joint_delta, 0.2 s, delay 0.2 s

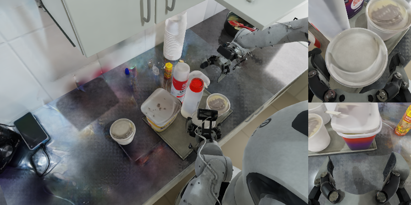R joints 20 -34 -58 -70 -52 -48 -58, 432 -263 65, 11 92 -37, 99 -12 0, 108. L joints 67 -52 -22 -131 67 25 -36, 290 -50 55, 58 -67 -47, -75 -66 0, 120. Camera 169 358 820, 37 -37 -85, -69 -72 1

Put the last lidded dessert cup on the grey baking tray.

R500500500500500500500501 L543596494439488503549501
